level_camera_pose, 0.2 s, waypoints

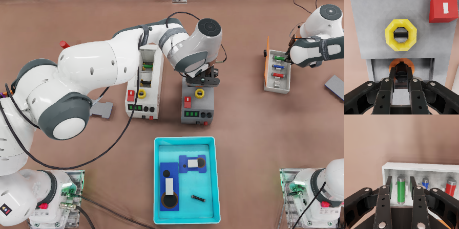R 525 1002 623, 3 99 13, -18 13 -97, 31. L 103 934 469, 0 100 2, -100 0 5, 20. Camera 1054, -1 95 32, 100 1 0
R631750406503599513482513403031 L526734367500600502400500505020

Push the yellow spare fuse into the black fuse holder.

R631750406503599513482514403032 L526735367500600502400500505000
